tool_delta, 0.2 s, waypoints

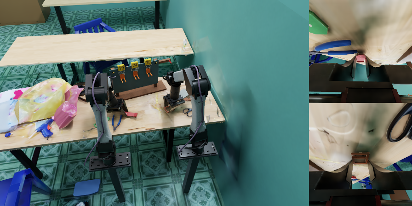R 89 957 880, -1 100 2, 47 2 -88, 49. L -184 952 835, 32 95 -4, 20 -3 98, 29. Camera 974, 0 72 70, 100 0 0

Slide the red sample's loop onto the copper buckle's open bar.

R499504500498500500488 L492497508501498499488
